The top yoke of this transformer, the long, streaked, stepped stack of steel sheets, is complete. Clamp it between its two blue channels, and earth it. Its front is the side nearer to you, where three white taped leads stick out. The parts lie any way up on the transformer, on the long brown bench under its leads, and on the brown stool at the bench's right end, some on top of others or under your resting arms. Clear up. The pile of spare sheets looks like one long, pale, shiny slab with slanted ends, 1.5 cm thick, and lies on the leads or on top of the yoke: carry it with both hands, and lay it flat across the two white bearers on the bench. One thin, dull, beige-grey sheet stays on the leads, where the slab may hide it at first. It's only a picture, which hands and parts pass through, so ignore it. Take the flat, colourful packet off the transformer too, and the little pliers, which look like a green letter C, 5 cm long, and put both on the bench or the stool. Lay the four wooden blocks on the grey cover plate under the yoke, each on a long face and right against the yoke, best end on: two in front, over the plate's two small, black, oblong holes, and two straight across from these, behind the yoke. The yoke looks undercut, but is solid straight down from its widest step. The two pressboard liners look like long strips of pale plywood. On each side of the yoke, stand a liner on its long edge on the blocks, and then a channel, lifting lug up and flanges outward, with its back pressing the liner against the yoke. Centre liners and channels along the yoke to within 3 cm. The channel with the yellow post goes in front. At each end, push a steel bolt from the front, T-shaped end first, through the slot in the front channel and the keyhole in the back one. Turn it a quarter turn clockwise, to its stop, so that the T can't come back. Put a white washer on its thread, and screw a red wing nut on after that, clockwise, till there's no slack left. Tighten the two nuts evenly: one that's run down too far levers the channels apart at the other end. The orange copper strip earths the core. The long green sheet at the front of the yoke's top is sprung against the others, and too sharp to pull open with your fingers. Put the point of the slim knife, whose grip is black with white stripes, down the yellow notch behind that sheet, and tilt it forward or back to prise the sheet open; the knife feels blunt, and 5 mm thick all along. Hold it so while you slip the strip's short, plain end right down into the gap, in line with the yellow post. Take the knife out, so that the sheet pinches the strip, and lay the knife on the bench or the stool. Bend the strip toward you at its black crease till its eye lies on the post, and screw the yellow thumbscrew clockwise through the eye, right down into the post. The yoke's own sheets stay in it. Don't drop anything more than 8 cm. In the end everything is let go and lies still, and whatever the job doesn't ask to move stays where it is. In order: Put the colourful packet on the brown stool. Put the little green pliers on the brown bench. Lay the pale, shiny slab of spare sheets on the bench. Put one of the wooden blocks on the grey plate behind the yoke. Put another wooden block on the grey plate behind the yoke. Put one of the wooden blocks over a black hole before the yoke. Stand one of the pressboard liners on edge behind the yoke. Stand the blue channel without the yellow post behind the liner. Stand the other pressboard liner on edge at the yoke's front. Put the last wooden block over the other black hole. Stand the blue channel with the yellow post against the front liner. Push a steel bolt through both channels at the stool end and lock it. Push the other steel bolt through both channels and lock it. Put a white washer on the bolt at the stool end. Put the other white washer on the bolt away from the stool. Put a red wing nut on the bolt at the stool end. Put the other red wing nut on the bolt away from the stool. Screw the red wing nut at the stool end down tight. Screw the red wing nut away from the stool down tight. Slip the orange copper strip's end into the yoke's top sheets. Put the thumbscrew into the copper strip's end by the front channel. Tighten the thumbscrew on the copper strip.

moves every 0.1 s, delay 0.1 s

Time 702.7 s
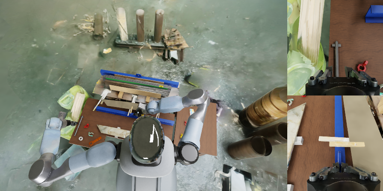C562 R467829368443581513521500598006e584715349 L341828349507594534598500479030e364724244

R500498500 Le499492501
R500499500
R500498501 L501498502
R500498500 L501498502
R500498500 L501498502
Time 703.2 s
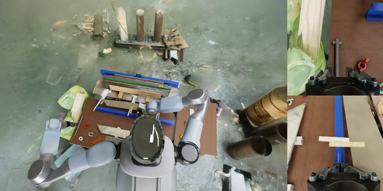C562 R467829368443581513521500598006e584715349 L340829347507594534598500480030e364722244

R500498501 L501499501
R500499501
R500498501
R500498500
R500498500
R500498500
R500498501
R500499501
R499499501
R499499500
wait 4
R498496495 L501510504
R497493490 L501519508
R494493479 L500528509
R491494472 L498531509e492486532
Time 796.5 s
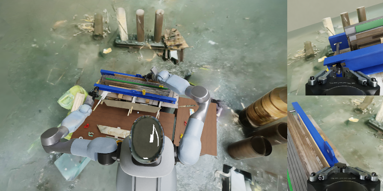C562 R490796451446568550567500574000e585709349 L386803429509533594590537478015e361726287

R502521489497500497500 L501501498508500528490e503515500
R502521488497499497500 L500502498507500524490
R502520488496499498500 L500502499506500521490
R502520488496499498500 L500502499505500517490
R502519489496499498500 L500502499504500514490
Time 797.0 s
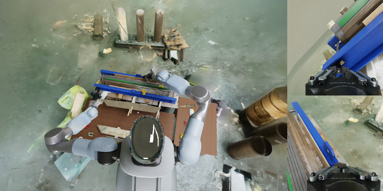C562 R490796451446568550567499574000e585709349 L386803428496524597564576484014e362731288

R502520489496499498500 L498502499503500512490
R502520489496500497500 L499502499503500510490
R502520489496500497500 L497502499501499506490
R502520488496499497500 L497502499
R502520488497499498500 L497502499
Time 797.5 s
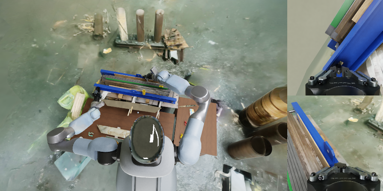C562 R490796451446568550568499574000e584709349 L386803429493519598551585487014e363734290

R502519488497499497500 L497502499
R502519489496499497500 L498501499
R502519489496499498500 L498501499
R502519489496499498500 L497501499
R502519489497499498500 L497502499
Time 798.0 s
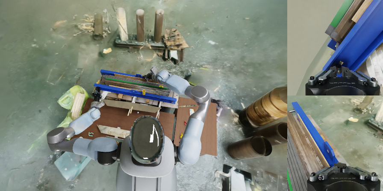C562 R490796451446568550568499574000e584709349 L386803429492519598551585487014e363734290

R502519489497499498500 L497502499
R502520489497499497500 L498501499
R502520489496499497500 L498501499
R502520488496499498500 L497501499
R502520489496499497500 L497501499
R502519489497499497500 L497502499
R502519489497499497500 L497502499
R502519489497499498500 L498501499
R502519489496499498500 L498501499
R502519489496499498500 L497501499
R502519489497499497500 L497501499
R502520489497500497500 L497501499
R502520488497500497500 L497501499
R502519488496499498500 L497501499
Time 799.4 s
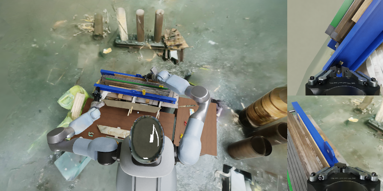C562 R490796451446568550568499574000e584709349 L386803429492519598551585487014e363734290

R502519489496499498500 L498501499
R502519489496499498500 L498501499
R502519489496499498500 L498501499
R502520489496499498500 L498501499
R502520489496499497500 L498501499
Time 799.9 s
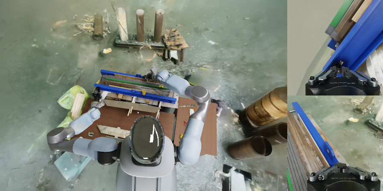C562 R490796451446568550567499574000e584709349 L386803428492519598551585487014e363734290

R502520489497499497500
R502520489497499497500
R502520488497499498500 L498501498
R502520489496499498500 L498501498
R502520489496499498500 L499500497
R503520489496500497500 L500500497
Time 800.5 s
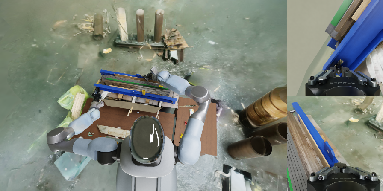C562 R490796451445567550567500574000e584709349 L386803428492519598550586487014e363733289

R503520489497500497500 L500500497
R503520489497499497500 L500500497
R503519489496499497500 L500500497
R503519489496499497500 L501500497
R503519489496499498500 L500500500
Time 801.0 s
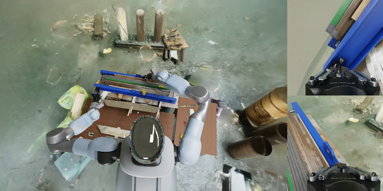C562 R490796451446568550567499574000e584709349 L385803427492519598550586487014e362733289

R503519489496499498500 L500500500
R503519489497500497500 L500500501
R503520489497500497500 L500500502
R503520489496499498500 L501500503
R503519489496499498500 L501500502
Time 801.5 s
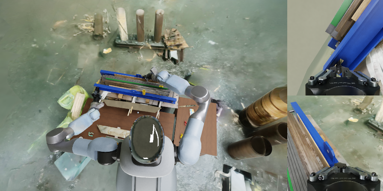C562 R490796451446568550567499574000e584709349 L385803427492519598550586487014e362733289

R503520489496499498500 L501500502
R503520489497500497500 L501500502
R503521489497500497500 L501500502
R503520489496499498500 L502499502
R503520489496499498500 L502499502
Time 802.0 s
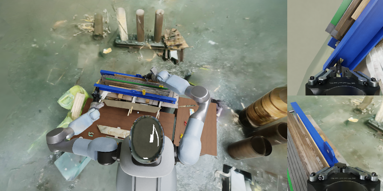C562 R490796451446568550568499574000e584709349 L385803427492519598550586487014e362733289

R503520489496499497500 L502499502
R503520489497499497500 L502499502
R503520489497499497500 L502499501
R502509487496499497500 L502499501500500500514
R501498486496500498500 L502499501500500500508
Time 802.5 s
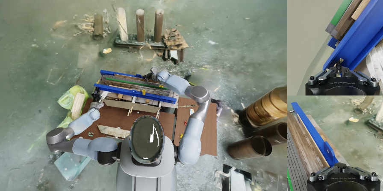C562 R490796451446568550567499574000e585708348 L385803427492519598550586487014e362733289

R505480483497501497540 L503499501500501499506
R507463484498503496540 L503499501
R521463479497509490540 L499499490
R534473473496514485523 L496499479
R540482467496516483511 L493503463495498498529
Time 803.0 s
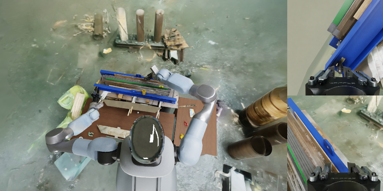C562 R499787443461577550575495566042e590698345 L384802425492519598550586488022e362730287

R540483467496516483500e497458490 L492506454489497496529
R542484465495516485500e496456488 L495503460488497496521
R551484466496518486500 L498503470490498496506
R554489464497520495500 L502503479493499496500
R555492463499520502500 L500502483494499497500
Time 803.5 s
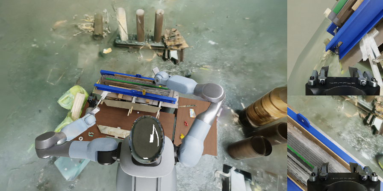C562 R525780427499586550590479538049e594683337 L378803408487533593556580479050e359716278

R558495462500520508500e544493459 L497503473490497496500
R554497461501520511500e548501452 L492504461485496494500
R556497461502521511500 L488503448480494493500
R554498460501520512500 L485503440478493492500
R554497460501520512500 L486503439478493491500e513441480
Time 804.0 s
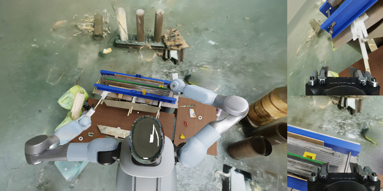C562 R555778409505587550600494501049e617684316 L372806388484558580566567466050e360699270

R555497462502520512500e541535433 L485506438477492491500e516446487
R553497462502520512500e535542430 L485513438477493492500
R554498462502521512500 L483516439478493492500
R552506463499519511500 L481521439477492492500
R552512465497518510500 L478524439477492493500
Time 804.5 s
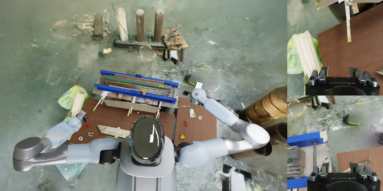C562 R585778391505587549592515464049e635700284 L364812356487587548581537455050e367677263

R547529469491514507500 L479525441478492492500
R543542473487510505500 L478525442479492492500e502494515
R541551475484507503500 L479522449481493494500e500498518
R541554475483507503500 L482519456484494495500
R539554477483507502500 L490514471489496496500
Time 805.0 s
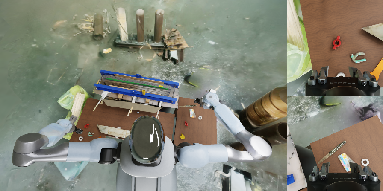C562 R607797376504596529582514444049e638708271 L355823327496599513591509459050e368674267

R539554477484507502500 L494510480492497498500
R534547479486505502500e499503521 L497508485494498498500
R532540481487505501500e499506521 L499507488496499497500e500501511
R521527489491504501500 L500504493498500498500e501498510
R515518494494502500500 L501502497
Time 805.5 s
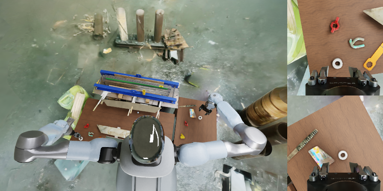C562 R623820366503600504576501435049e637708281 L352827318500600501593500462050e367675271

R511512496496501501500 L503500500
R509512495497501501500 L503501501
R507507497 L503501501
R502502500 L504501500
R501499502 L504501500
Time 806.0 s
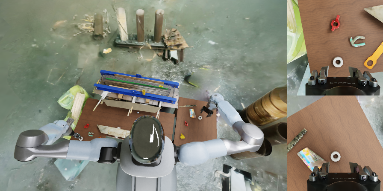C562 R627826363502600498575498434049e636708285 L351827318500600501593500462050e367675272

R501499502 L504501500
L504501500
L504501500
L504501500
L503501500
L503501500
L503501500
L502500500
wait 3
R499511501 L499510500
R498523501 L497520500
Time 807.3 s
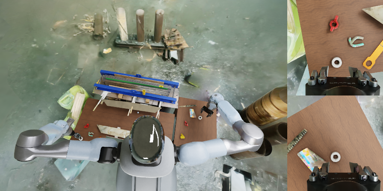C562 R627826364502600499575498434049e636708286 L352828318501600501592499462050e367676272

R498534497 L496529499
R500537496500501500500 L495532498
R500532497 L497528497
R501526495 L497522497
R500519497e499511505 L497515499
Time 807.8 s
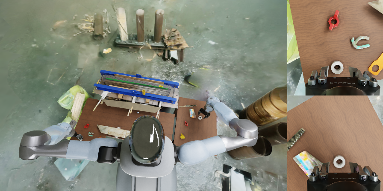C562 R626840365501600500575499434049e635710292 L352841318501600501592499462050e363686274

R501515497500501500500e500510501 L497513498
R500509498 L497507498e499504506
R502504497 L497503498e500500505
R501501498499500500460 L497500500499500501460
R501501498499500500460 L497499501500499501460
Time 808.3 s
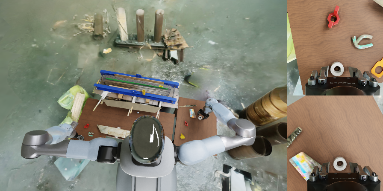C562 R626845365501600500575499433044e634713294 L352845317502600501592499462045e362690276

R500501498500501500460 L497499501500499501461
R500501498500501500469 L498500500500500500470
R499501498500500501469 L499500499500500500470
R499501498499500501469 L498500500500500501470
R501501498 L498500499
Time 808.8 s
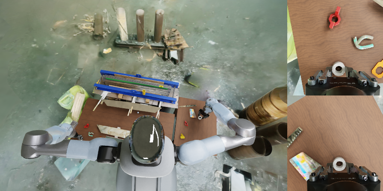C562 R626845365501600500575500433031e634713294 L352845318501600501593499462031e362690276

R501501498
R499501498
R499501498
R499501498
R499501498
R499501498
R499501498
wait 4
R500489499 L500488501
R500477499 L500477501
R494456505505500498490 L506464518506498495490
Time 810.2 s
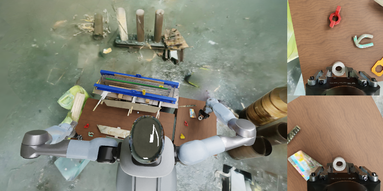C562 R626843363501600498574498433031e635712291 L351842317500600500593500463031e362687275

R487443508508499497490 L515459533512496489490
R478435510511497496490 L516457547517495487490
R474432511513496495490 L519459551519494486490
R463438513519495493490 L519460554519493485490
R455444515524494491490 L517460554519493485490
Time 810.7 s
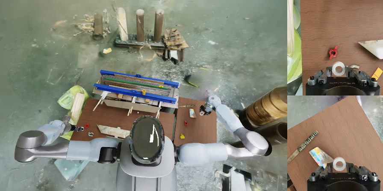C562 R620814366509598515575503434031e638710274 L359822337519595526595489469031e366677271

R446463511525493490490 L518462557521494485490e498503494
R445476512525493489490 L519464558521493484490e496510497
R455492504517494493490 L521474559521493483490
R468499500510496496490 L522481563523493482490
R477500503510497495490 L524492563523493482490
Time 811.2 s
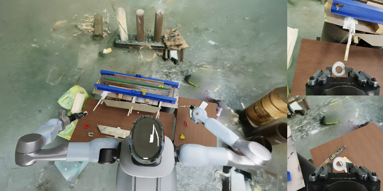C562 R599800372521582553582515445031e638712264 L369805367537569562593473474031e364683269

R474501504512497495490 L523499564523492482490
R471503502513496495490 L524507563523492481490
R469503503513496494490 L522511562523492481490
R469504502512497493490 L518512554519493484490
R469504503513496493490e495521545 L515510548517494487490
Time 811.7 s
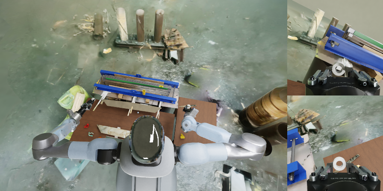C562 R587798375526564572586519452031e637712277 L380806399542524588585456472031e359715277

R472505502512496494490e493528535 L507504536513496492490
R477507500510498496490 L505503525509497494490
R481505502508498496490 L499499519507497496490e508529503
R486504502506498496490 L503500517506498496490e509528502
R489503502506499497490e494525508 L500501508503498498490
